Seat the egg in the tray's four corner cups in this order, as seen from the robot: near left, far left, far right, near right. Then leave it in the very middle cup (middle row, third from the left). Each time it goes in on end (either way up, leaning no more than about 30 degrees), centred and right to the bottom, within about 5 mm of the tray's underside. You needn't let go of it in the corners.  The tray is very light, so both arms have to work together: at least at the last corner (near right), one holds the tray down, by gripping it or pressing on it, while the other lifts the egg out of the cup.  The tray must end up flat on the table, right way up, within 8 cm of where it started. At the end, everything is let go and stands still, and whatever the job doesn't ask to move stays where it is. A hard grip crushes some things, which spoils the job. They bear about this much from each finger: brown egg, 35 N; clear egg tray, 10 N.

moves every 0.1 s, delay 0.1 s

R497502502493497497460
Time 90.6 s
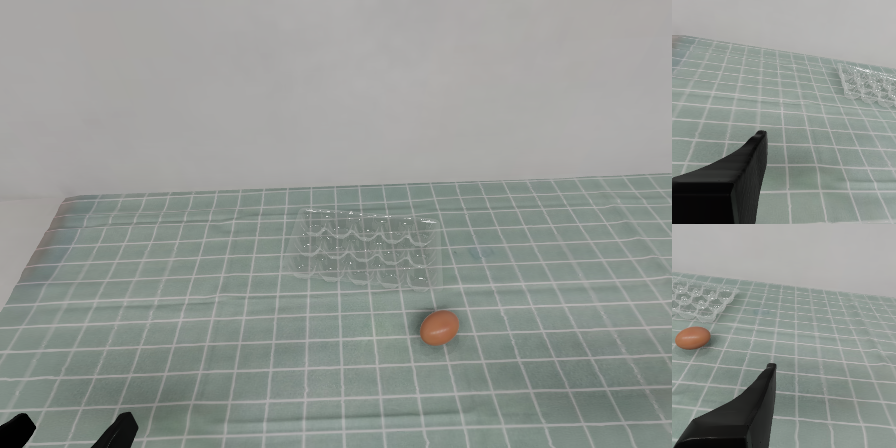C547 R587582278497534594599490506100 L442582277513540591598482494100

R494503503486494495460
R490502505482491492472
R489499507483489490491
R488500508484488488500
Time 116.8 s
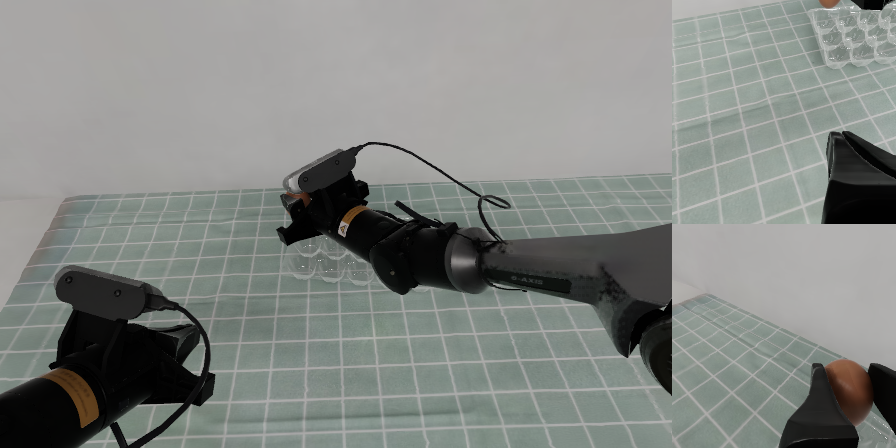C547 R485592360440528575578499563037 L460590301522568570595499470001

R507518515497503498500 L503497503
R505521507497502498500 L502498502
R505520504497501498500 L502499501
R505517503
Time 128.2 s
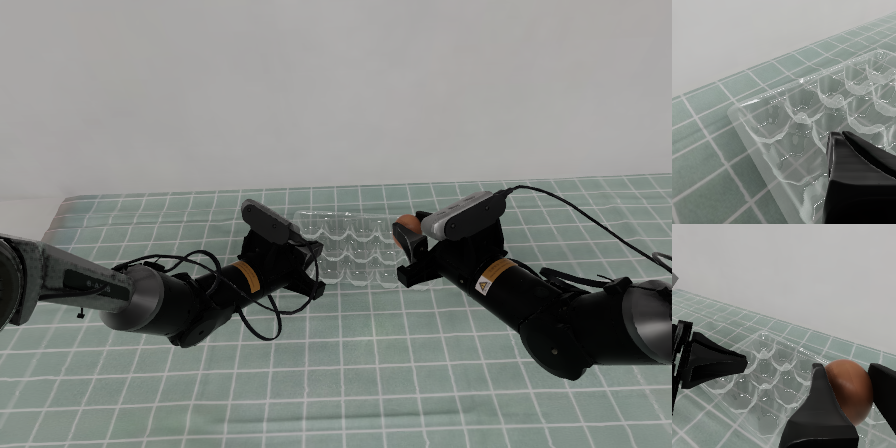C547 R521590342448524582585499553037 L492609345559542569577500436001

R465499524499497500500
R470502521498498499500
R473504518
R481510513498499499500
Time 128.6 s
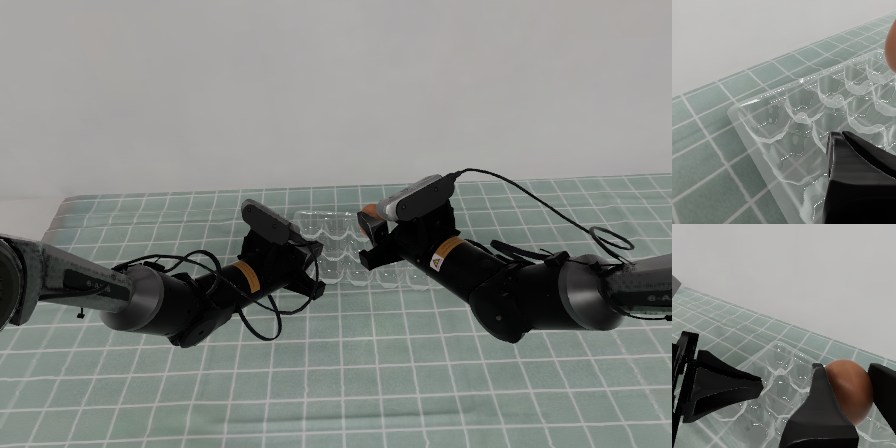C547 R510593349446527579582500557037 L492609345559542569577500436001

R489514508497500499500
R496518504497500498500
R498517503497501498500
R499513502
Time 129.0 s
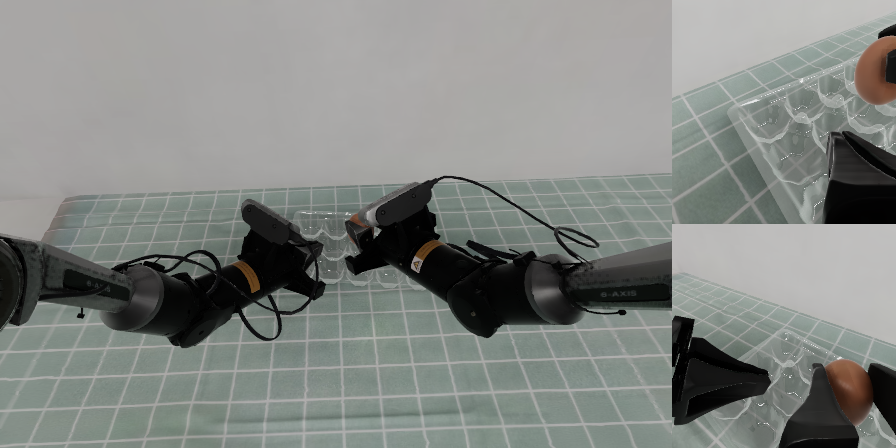C547 R508601350446533578582500557036 L492609345559542569577500436001

R499505503499501500500
R499502503
R499500503500500500500
R499501503
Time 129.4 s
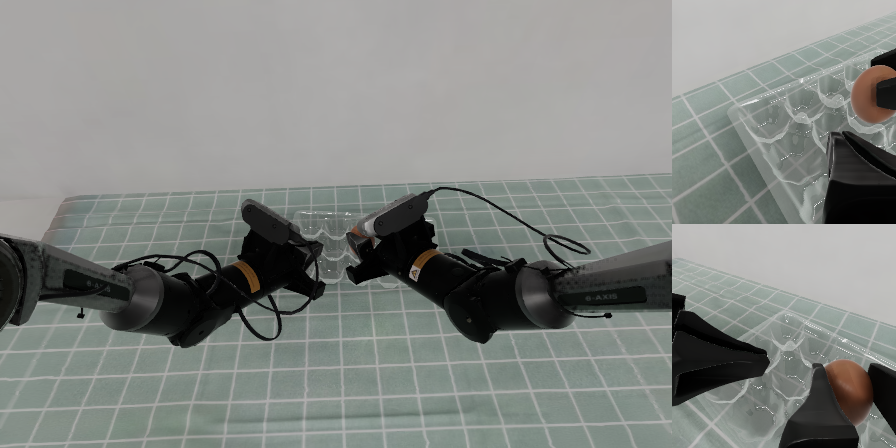C547 R509606349447536577582500557037 L492609345559542569577500436001

R499501503
R499501503500500500500
R498501503
R498502502
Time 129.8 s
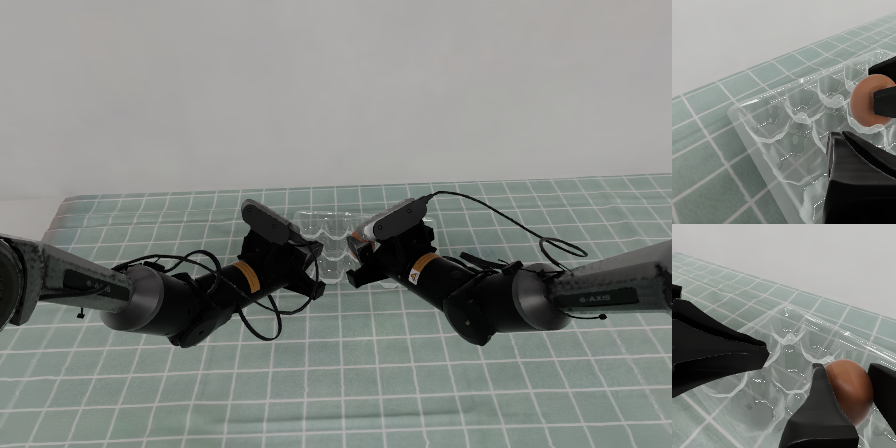C547 R508607349447537576582500557036 L492609345559542569577500436001

R499502502
R499501502
R499502501
R499502501
